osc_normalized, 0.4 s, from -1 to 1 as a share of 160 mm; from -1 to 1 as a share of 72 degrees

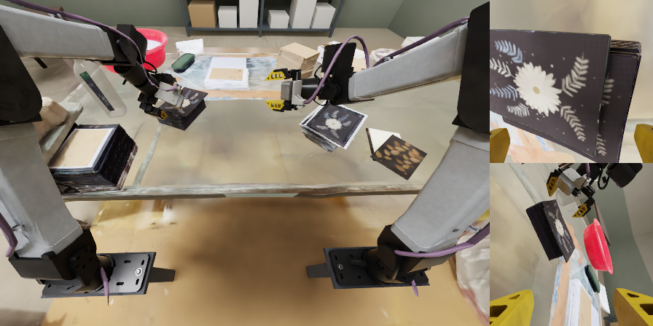R 442 -90 189, 24 95 -18, 40 7 91, 56. L 514 258 102, 43 -18 -88, -82 34 -47, 89. Camera -18 -3 461, 58 -2 -81, -2 -100 1

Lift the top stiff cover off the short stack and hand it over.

[0.000, 0.000, 0.000, 0.000, 0.000, 0.000, -0.18, 0.007, -0.002, 0.000, 0.008, 0.011, 0.002, -0.90]
